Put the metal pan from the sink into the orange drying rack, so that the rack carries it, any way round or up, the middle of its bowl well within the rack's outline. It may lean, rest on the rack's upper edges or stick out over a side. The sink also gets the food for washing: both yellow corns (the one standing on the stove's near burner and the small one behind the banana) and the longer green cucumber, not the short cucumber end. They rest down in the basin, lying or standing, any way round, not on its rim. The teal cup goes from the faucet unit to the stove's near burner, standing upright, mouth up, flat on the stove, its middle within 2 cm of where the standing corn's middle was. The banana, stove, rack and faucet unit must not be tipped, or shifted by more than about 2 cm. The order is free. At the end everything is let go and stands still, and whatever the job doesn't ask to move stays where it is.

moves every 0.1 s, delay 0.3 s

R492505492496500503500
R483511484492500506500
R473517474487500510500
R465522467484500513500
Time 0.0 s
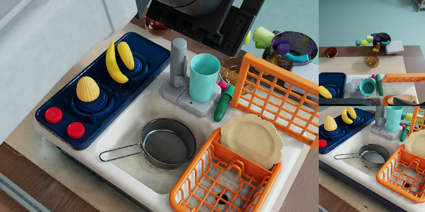C554 R516584339544569558580498441074

R471520470485501511500
R470521467484501512500
R471522467483501511500
R473521468484501511500
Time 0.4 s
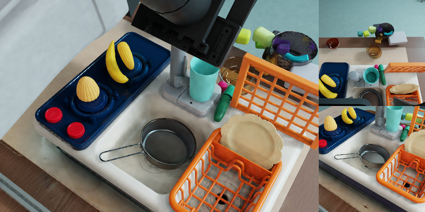C554 R508588333537577552581500442074

R474520470485502510494
R478519472486502509494
R479519474486502508500
R482519476487501507500
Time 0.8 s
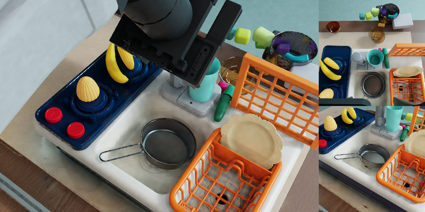C554 R501591327530585543582500442071

R484518478488501507500
R489515481490501505500
R490514483491501505500
R489513484491501505500
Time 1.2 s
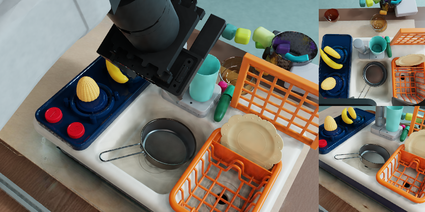C554 R497593323525589537582501442069

R488514484491501505500
R488514484491501505500
R489514485491501504500
R492512487492501504500
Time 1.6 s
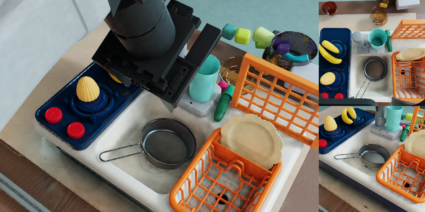C554 R495594321523591534581501442069

R494510488493501503500
R495510489494501502500
R496509490494501502500
R496509490494501502500
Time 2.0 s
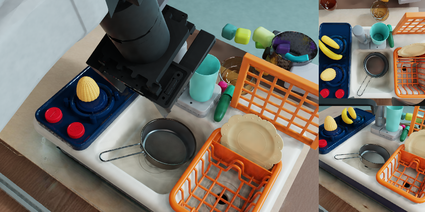C554 R494595320522592532581501442069

R497507492495501502500
R498505495496500501500
R499503497
R500502499
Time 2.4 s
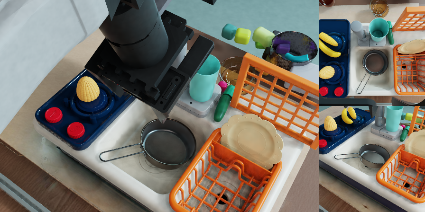C554 R493597318520594529581500441069

hold
hold
hold
hold
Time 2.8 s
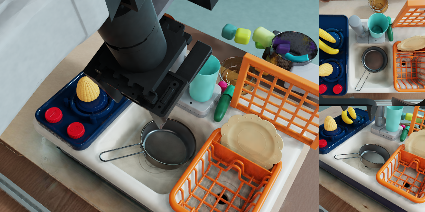C554 R492597317520594527581499441069

hold
R499511503500506501492
R498521506499512501492
R497530509499518502489
R499531513501522501495
R501531516503525500487
R502529517503524499500
R503519516504519498494
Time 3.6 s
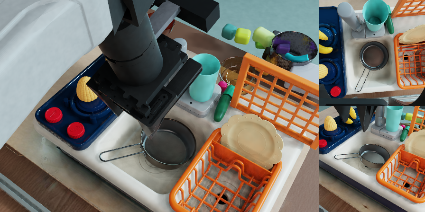C554 R490607316520596518573498432046

R504515516505517498496
R504513515505515498490
R502514513504514499500
R502513512503512499500
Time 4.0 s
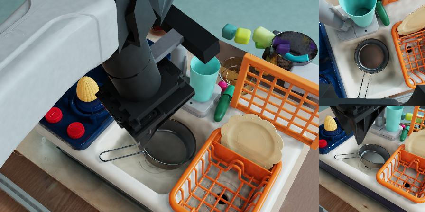C554 R489615318522597513560497420041

R502509511503509499500
R502507510503508499495
R502507509503507499495
R502508508503507499500
